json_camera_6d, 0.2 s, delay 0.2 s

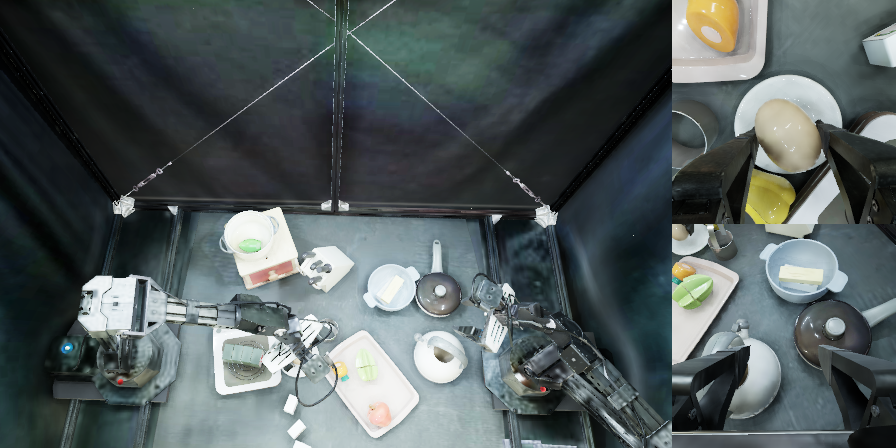R 288 211 1139, -67 6 74, 44 -77 46, 59. L -87 316 1187, 15 56 82, -72 62 -30, 43. Camera 1247, 2 -44 -90
{"right": {"position": [0.288, 0.211, 1.139], "rotation": [-0.605, -0.629, -0.488, 0.436, -0.775, 0.458], "gripper": 0.059}, "left": {"position": [-0.087, 0.316, 1.187], "rotation": [0.676, 0.547, -0.495, -0.723, 0.623, -0.299], "gripper": 0.043}}

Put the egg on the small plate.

{"right": {"position": [0.288, 0.211, 1.139], "rotation": [-0.604, -0.629, -0.488, 0.436, -0.774, 0.459], "gripper": 0.059}, "left": {"position": [-0.094, 0.319, 1.205], "rotation": [0.689, 0.545, -0.478, -0.715, 0.621, -0.322], "gripper": 0.000}}
